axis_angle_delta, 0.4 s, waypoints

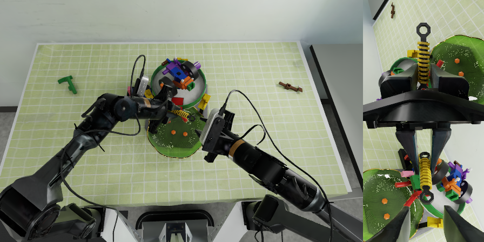R 231 -85 303, 69 50 -52, 72 -37 60, 32. L 299 -10 267, 29 -64 -71, -71 35 -61, 17. Camera -3 1 868, 41 -4 -91, -4 -100 3

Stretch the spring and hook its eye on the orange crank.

right position: 1.0 0.4 -0.6; rotation: -0.44 -0.89 -0.12 0.7; gripper: 3.3
left position: 0.0 0.0 0.0; rotation: -0.57 -0.13 -0.81 0.2; gripper: 0.0
